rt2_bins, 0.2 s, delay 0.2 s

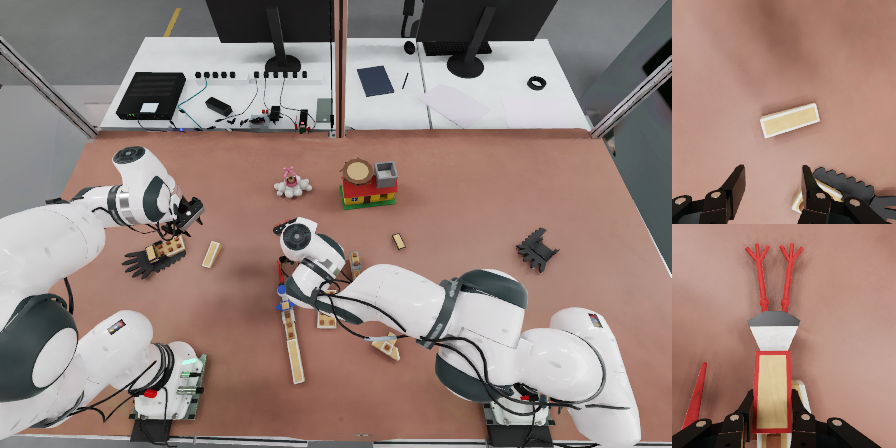R 356 144 69, 22 13 -97, 46 -89 -2, 32. L 412 487 177, -6 1 -100, -85 52 6, 50. Camera 1 -1 1046, 44 1 -90, 1 -100 -1

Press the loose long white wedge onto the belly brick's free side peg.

0 128 128 127 128 128 128 254 127 137 120 141 135 176 110
